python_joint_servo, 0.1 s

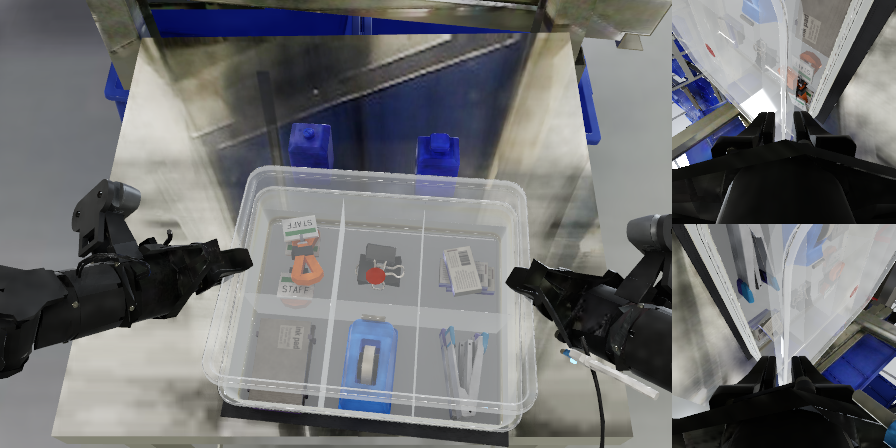R joints 12 65 -27 68 23 -20, 266 -158 118, 60 52 -61, 14 68 72, 14. L joints -11 75 -34 -72 33 31, 285 134 117, 50 -60 -62, -3 70 -71, 17. Camera 7 -14 705, 49 6 -87, 4 -100 -5
right.servo_j([0.217, 1.132, -0.470, 1.193, 0.402, -0.347])
right.gripper.move(0.014)
left.servo_j([-0.184, 1.301, -0.602, -1.255, 0.573, 0.538])
left.gripper.move(0.017)

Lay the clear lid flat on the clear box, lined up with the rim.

right.servo_j([0.219, 1.184, -0.411, 1.451, 0.375, -0.637])
right.gripper.move(0.000)
left.servo_j([-0.176, 1.348, -0.550, -1.398, 0.565, 0.723])
left.gripper.move(0.003)
